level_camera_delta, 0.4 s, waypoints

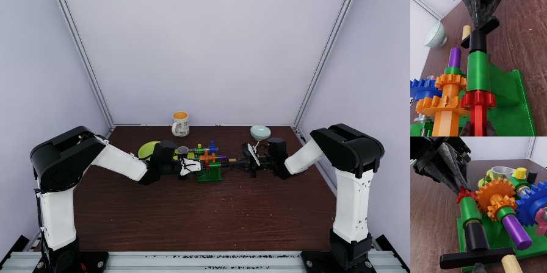R 125 575 513, -97 21 11, 12 0 99, 0. L -17 572 502, 81 42 41, 6 64 -77, 14. Camera 665, 0 63 77, 100 -1 0

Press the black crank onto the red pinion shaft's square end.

R483494491501494502500 L507492496502503497486
